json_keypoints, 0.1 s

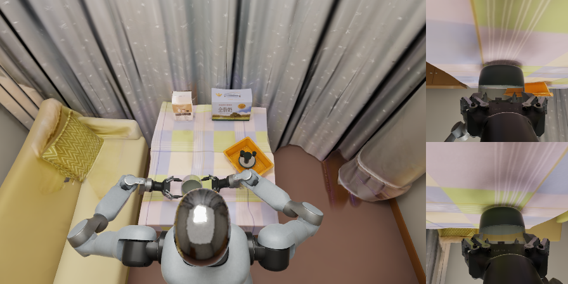R 399 59 68, -4 91 -42, -100 -5 0, 90. L 393 151 74, 7 -93 -37, 100 7 0, 90. Camera -164 -28 1425, 54 1 -84, 1 -100 -1
{"right": {"points": [403.9, -49.6, 118.2, 453.3, 62.0, 68.2, 343.8, 56.6, 68.0]}, "left": {"points": [385.1, 261.9, 118.6, 447.7, 154.7, 73.8, 338.3, 146.9, 73.7]}}

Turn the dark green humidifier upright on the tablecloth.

{"right": {"points": [401.1, -44.1, 118.8, 447.9, 68.6, 70.3, 341.7, 62.3, 69.9]}, "left": {"points": [383.8, 254.5, 116.8, 443.7, 146.2, 73.6, 338.1, 139.6, 73.3]}}
